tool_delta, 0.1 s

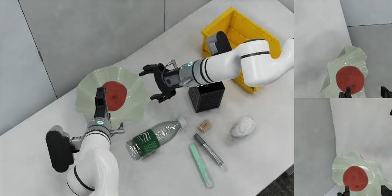R 5 862 536, -64 72 27, 42 62 -66, 61. L -112 877 487, -2 62 78, -12 -78 61, 58. Camera 1011, 0 87 50, 100 0 0

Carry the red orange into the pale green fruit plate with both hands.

R516491461499504500501 L517510457501503502504
